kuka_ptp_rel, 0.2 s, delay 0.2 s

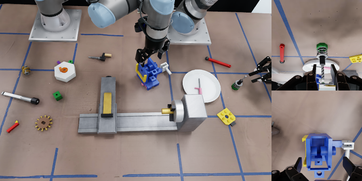R joints 133 -70 98 -118 -91 193, 351 128 130, 0 0 -100, -50 87 0, 87. L joints -30 -113 -103 -95 68 -23, 397 601 89, 2 -70 -71, 100 3 0, 32. Camera 869 17 792, -49 6 -87, 2 100 5

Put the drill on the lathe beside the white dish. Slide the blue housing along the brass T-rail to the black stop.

R: PTP_REL {A1 -0.01, A2 0.45, A3 0.53, A4 -0.99, A5 0.00, A6 -0.01}
L: PTP_REL {A1 -0.29, A2 0.00, A3 -0.99, A4 1.09, A5 -0.19, A6 -0.25}
L: GRIP(31.4)
